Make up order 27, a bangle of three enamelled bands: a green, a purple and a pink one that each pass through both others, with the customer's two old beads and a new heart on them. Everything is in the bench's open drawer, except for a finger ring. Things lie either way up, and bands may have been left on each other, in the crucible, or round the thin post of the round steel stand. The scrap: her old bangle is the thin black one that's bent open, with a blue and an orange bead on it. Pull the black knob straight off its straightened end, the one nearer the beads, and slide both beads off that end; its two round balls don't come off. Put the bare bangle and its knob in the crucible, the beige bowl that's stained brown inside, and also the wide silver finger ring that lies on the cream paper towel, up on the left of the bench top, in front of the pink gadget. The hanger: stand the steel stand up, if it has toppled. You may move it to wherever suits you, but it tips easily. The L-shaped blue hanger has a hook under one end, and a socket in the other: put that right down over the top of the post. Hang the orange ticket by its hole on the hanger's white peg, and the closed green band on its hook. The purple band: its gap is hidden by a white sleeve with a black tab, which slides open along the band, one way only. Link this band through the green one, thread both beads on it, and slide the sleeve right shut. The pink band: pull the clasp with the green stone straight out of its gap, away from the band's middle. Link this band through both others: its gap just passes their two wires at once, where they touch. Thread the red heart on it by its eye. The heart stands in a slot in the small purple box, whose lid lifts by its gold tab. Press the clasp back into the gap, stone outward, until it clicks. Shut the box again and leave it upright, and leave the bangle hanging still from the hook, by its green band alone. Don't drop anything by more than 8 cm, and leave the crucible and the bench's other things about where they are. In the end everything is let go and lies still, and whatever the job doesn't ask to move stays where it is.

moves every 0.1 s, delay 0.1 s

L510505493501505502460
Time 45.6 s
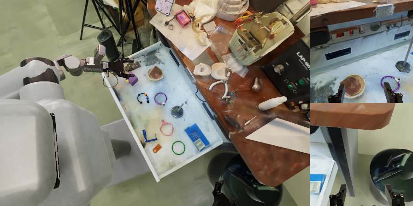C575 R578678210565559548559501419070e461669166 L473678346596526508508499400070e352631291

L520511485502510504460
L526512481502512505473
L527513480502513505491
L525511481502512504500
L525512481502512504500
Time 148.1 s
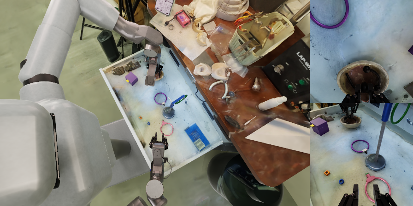C575 R506701267507551586600500493026e442662156 L498715358500600499401500515013e430604372

hold
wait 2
L500502500
L500505500
L500506500
L500506500501501500490
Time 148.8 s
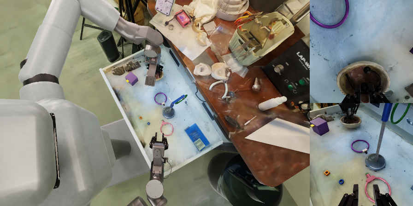C575 R506701267507551586600500493026e442662156 L498716358500600499401500515013e431604372

L500506500
L499506500
L500507501
L500507501
L499506500
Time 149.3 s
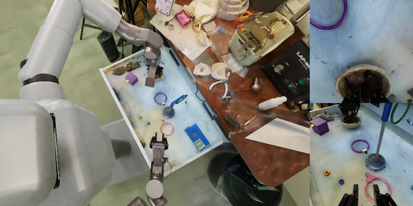C575 R506701267507551586600500493026e442662156 L499719358500600500401500516013e432605372

L499506500
L500506500
L500506500
L500504501
hold
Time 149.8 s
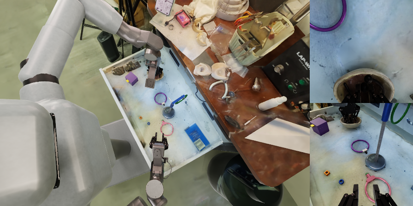C575 R506701267507551586600500493026e442662156 L498722358500600500401500516013e433606371

hold
hold
L500500500500500500514
L500500500500500500508
L500500500500500500505
hold
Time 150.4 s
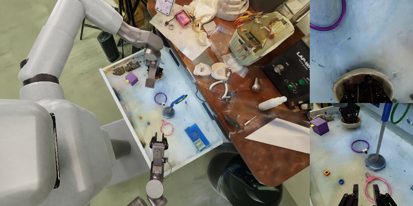C575 R506701267507551586600500493026e442662156 L498722358500600500401500516022e433606371

hold
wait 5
L500485499
L500471499
L505467494500508499500
L508471488499515499500
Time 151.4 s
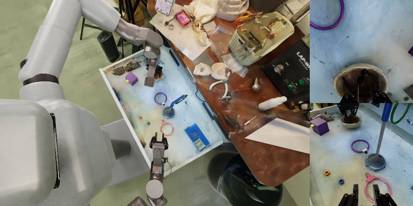C575 R506701267507551586600500493026e442662156 L497716358499600500402499519021e431604372

L509485484499518499500
L509496485500518499500
L507502483500519500500
L505504483500519500500
L505504483500519500500e510506497
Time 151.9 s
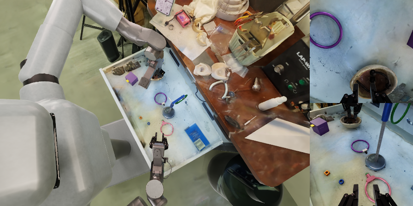C575 R506701267507551586600500493026e442662156 L501711350500600500413500549021e434602371

L505505483500519500500e510507497
L506505482499518500500
L506504483499518500500
L506504484500518500500
L506505484500519500500
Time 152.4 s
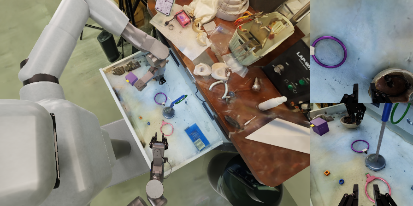C575 R506701267507551586600500493026e442662156 L504714342500600500435500576021e440604369

L505505484500519501500
L504504485500517501500
L503503490500511500500e505506497
L502503493500509500500e503506498
L503502492499509500500
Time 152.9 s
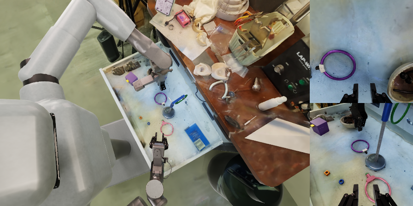C575 R506701267507551586600500493026e442662156 L507716336500600501459499591021e446605367

L504501491500509500500
L503501493500507500500
L502501495500504500500
L502501496500504500500
L502501495500506500500
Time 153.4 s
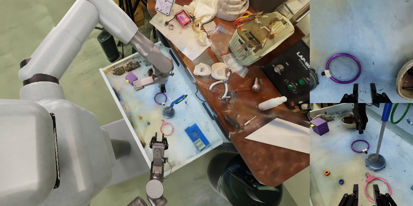C575 R506701267507551586600500493026e442662156 L508717333500600500470499595021e449606366

L502501494500507500500
L502501495500505500500
L501500497
hold
hold
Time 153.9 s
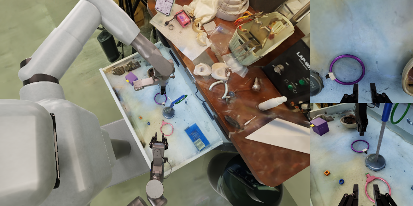C575 R506701267507551586600500493026e442662156 L509717331500600501478499598021e451606365

hold
L500502500499503500493
L499505500499506500493
L499505500500504500495
L499505499500504500500
L499506500499506500500
L498505500499505500500
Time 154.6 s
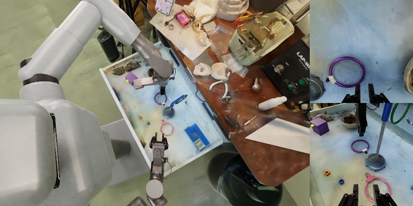C575 R506701267507551586600500493026e442662156 L509719330500600500487500599014e451607365

L498505501500504500500
L498506500500506500500
L498505500500505500500
L499505500500504501500
L499506500499505500500
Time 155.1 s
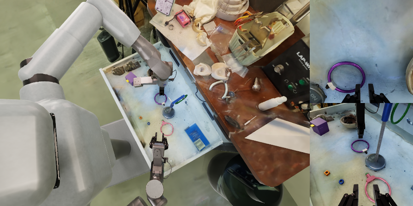C575 R506701267507551586600500493026e442662156 L508721330501600499495501600014e451608365

L499505500499504500500
L497506501500503501500
L499506501500503500500
L499506499500503500500
L499506500
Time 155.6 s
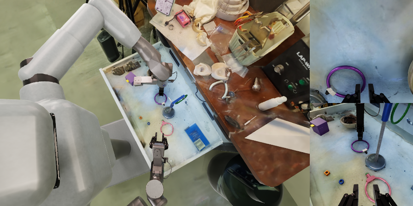C575 R506701267507551586600500493026e442662156 L508724330501600498503502600014e452609364

L499507500
L499506501
L500506500
L500507500
L500505500
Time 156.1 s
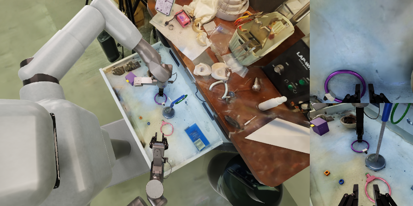C575 R506701267507551586600500493026e442662156 L508727330500600498504502600014e453611363

L500504500
L500500500
hold
L500499500
hold
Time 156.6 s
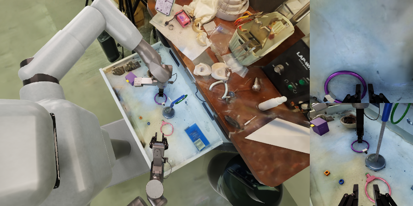C575 R506701267507551586600500493026e442662156 L508728330500600498504502600012e453611363

L500501500500500500487
L500502500500500500487
L500501500500500500494
L500501500500500500494
L500501500500500500494
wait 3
R498499505503502504494 L500487500
R496499510505503508494 L500474500
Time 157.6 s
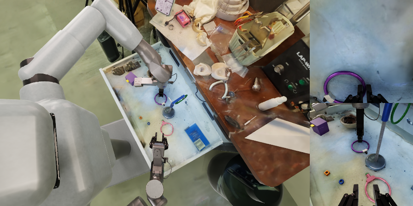C575 R506701267507551586600500493026e442662156 L508728330500600498504502600006e454611363

R495499515506504511500 L501470498500504492494
R494498519507505513500 L501474494500507485494
R494497522508506514500 L496481490499508485494
R494497522508506514500 L496485490499509485494
R494497521508506514500 L495487491499509485494
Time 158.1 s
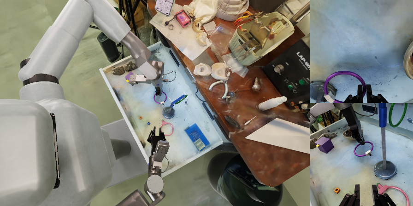C575 R503700276504541591596523485021e438664164 L508716328519598499515499599006e441606369

R494497521509506514500 L494487490499508485494
R494497521509506515500 L494487490499508485494
R493498521508505515500 L494487490499508485494e465504506
R493498521508505514500 L494487491500508485494e465504504
R493498520507506514500e496501511 L494488490499507485494
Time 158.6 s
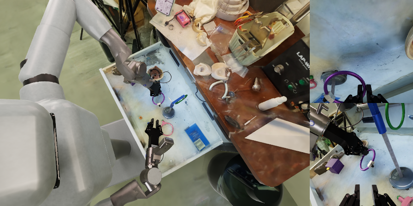C575 R500699285504530595586547482021e433666174 L507710325543590495528492596006e426605372

R495499513504504509500e502501500 L495493493499504492494
R494500509503501506500 L493495495499505492494
R497499509504502506500 L497490493500507487494
R498499508503502505500 L493495495499504493494
R499500504e507501493 L495495495499503494494
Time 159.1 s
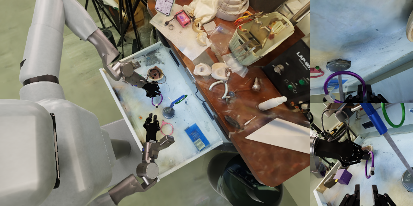C575 R498698292506521597575563481021e431666178 L505704321562578488538484591006e414606373

Re510501488 L499493496500504492494
L496495496499504493494
L496495496499503494494
L496496497500503494494
Re507501492 L497495496500503493494
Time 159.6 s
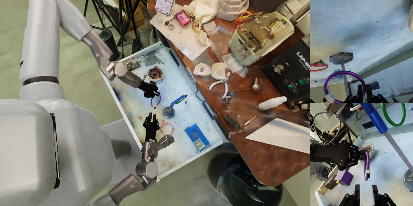C575 R497698292506521598574565481021e433667176 L505701320571569484542478588006e408606372

Re508501491 L497496496499503494494
L498498498499502497494
hold
hold
hold
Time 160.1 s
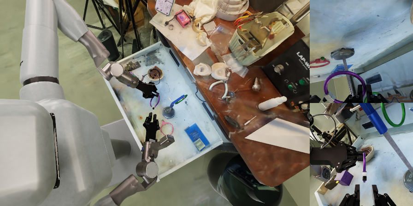C575 R497698292506521598574565481021e435667174 L504700318574564481543476587006e406606372

hold
hold
hold
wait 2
R501501508500501499500
R502502515
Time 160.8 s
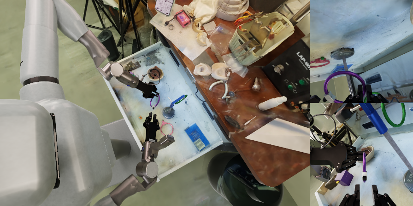C575 R498698293507521597574564481021e435667174 L504700318574564481543476587006e405606372

R501500516500501499500
R502500513
R501501511e510503500
R501501509e511503497
R500501506
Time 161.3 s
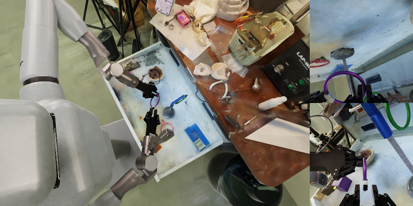C575 R498699299509521597574564479021e437669177 L504700318574564481543476587006e405606372

R500501506
R501501507
R501501508
R501500505e507501498
Re506501495
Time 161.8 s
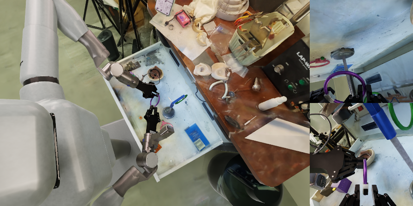C575 R498700302508521597575563480021e439670179 L504700318574564481543476587006e405606372

hold
hold
R500500500500500499487
R500500500500500499487
R499501500499500500493
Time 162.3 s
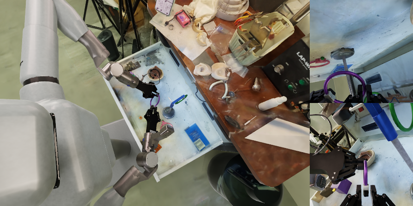C575 R499699303509521597575563480016e441670178 L504700318574564481543476587006e405606372

hold
hold
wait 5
R500499500498498501500
R501499500496496501500
R503497500495496501500
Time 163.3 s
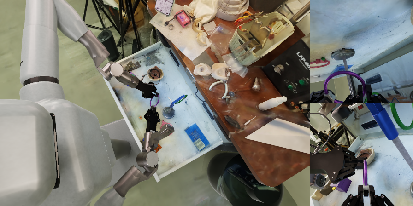C575 R498700303507524597575563479010e442670178 L503700318574564481543476587006e405606372

R503496500495496501500
R503496500495495501500
R504496501496495501500e519503498
R504496501498498500500e514502497
R503497501
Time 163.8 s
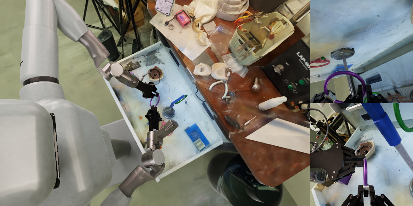C575 R499699303498533594574563479010e448671178 L504700318574564481543476587006e405606372

R501498500
R501498500
R501498500
R502498500
R501498500
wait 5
R501499501498498500500
R502498501497497501500
R502498501496496501500
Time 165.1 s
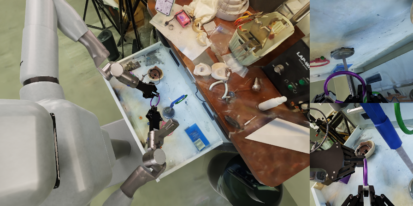C575 R499699303497535594575563479010e450671178 L504699318574564480543476587006e405606372

R502498501496496501500
R502498501498498500500
hold
hold
hold
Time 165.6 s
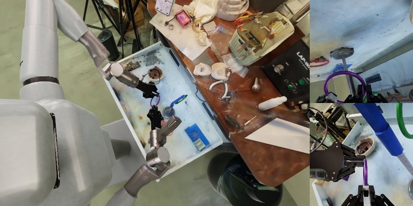C575 R500698303493539592575563479010e455672179 L504699318575564481543476587006e405606372

R501499501496497501500
R501498501492494502500
R504497502491492502500
R504497502491492503500
R504497503490492503500
R504497503490491502500e537497513
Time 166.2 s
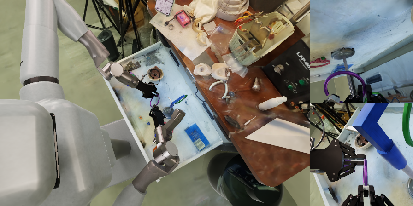C575 R500698303482550585575563479010e463673183 L504700318574564480544476587006e405606372

R504497503491492502500e540494510
R503498503491492502500
R502499502495495501500
R502500500498498499500
L499501498
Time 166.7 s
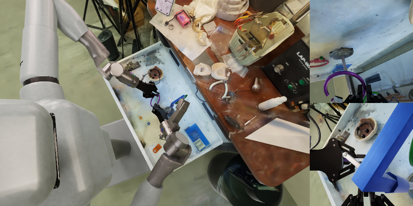C575 R501696304470561574575563479010e483669187 L504699319575564481543476587006e405606372

L499501498
L499501499
hold
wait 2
R500500500500500500510
R500500500500500500510
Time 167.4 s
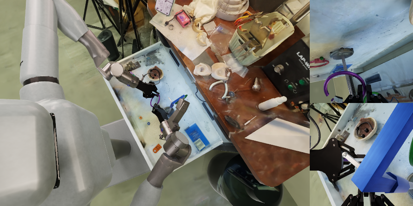C575 R501697304470561573575563479011e483669187 L504700319574564481543476587006e405606372

R500501500500500500508
L502498501
L502498501
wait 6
R504492488500499500500
R508483477
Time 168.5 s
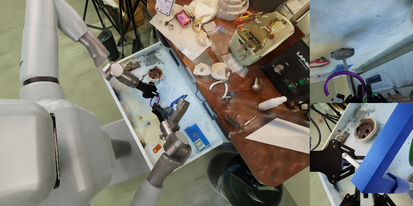C575 R501696303469560574575563479020e484668185 L504700318574564481543476587006e405606372

R508493476502494493500
R500507481505488488500
R495518482504486487500
R495520484503486487500e526476477
R495520486503486488500e521479484
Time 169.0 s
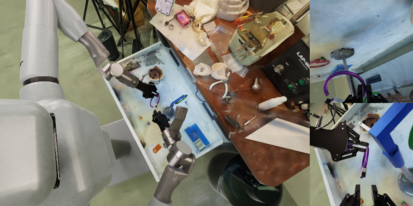C575 R502696295466559573584555494020e494661172 L504700318574564481543476587006e405606372

R496520486504486488500
R495519487504486489500
R494519487504486489500
R495518488505487488500
R494519487504487488500
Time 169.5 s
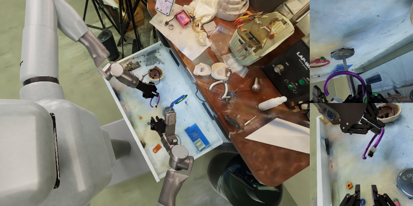C575 R498706288460561569592532524020e502653166 L504700318574564481543476587006e405606372

R494519487504487489500
R495517489504487490500
R497511492502492494500
R498509494502494495500
R498509495503493494500
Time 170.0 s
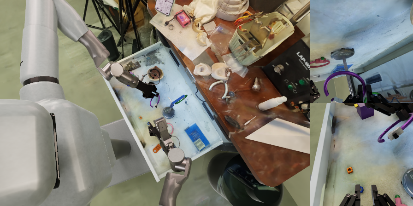C575 R496714283457563565588514544020e504651164 L504700318574564481543476587006e405606372

R497509494502494494500
R498507495502495495500
R499504497501497497500
R499504498501497498500
R499504497502496497500
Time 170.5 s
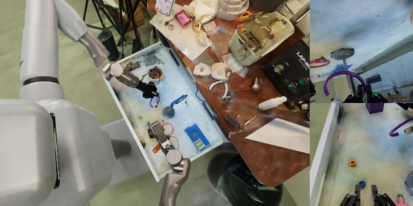C575 R494718280456564563585505553020e504650164 L504700318574564481543476587006e405606372

R499506497502496496500
R498505497501496496500
R499503498
hold
hold
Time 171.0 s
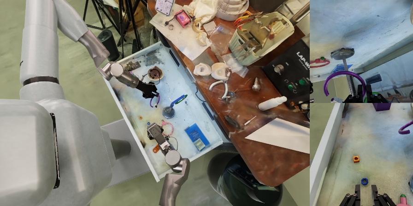C575 R494720279456565562582500558020e504650164 L504700318574564481543476587006e405606372

hold
R499500502500499500505
R497502505500498500505
R497502506
R496502506501498501500
R496502505501497500500
